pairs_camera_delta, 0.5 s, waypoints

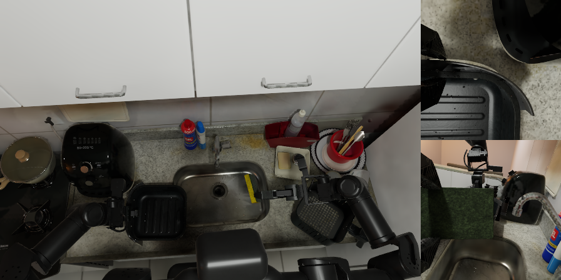R 169 215 1159, -92 16 35, 37 19 91, 65. L -337 310 1291, 0 23 97, 100 -3 1, 27. Camera 1377, 0 -42 -91

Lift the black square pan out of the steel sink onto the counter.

R: grip=-11 | L: position x=-3 y=+8 z=+10 rotation rx=-0.2 ry=-0.1 rz=-0.2 grip=-27
